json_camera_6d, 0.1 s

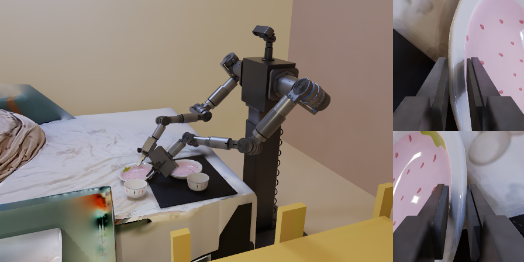R -332 189 1999, -49 84 -25, -6 25 97, 10. L -253 242 1861, -69 70 21, -66 -72 22, 10. Camera 905, 0 -94 -34
{"right": {"position": [-0.332, 0.189, 1.999], "rotation": [-0.868, -0.491, 0.073, -0.059, 0.249, 0.967], "gripper": 0.010}, "left": {"position": [-0.253, 0.242, 1.861], "rotation": [-0.306, -0.014, -0.952, -0.659, -0.719, 0.222], "gripper": 0.010}}

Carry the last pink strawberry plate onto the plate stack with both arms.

{"right": {"position": [-0.333, 0.189, 1.999], "rotation": [-0.866, -0.497, 0.057, -0.075, 0.242, 0.967], "gripper": 0.026}, "left": {"position": [-0.254, 0.241, 1.862], "rotation": [-0.310, -0.018, -0.951, -0.657, -0.718, 0.228], "gripper": 0.025}}
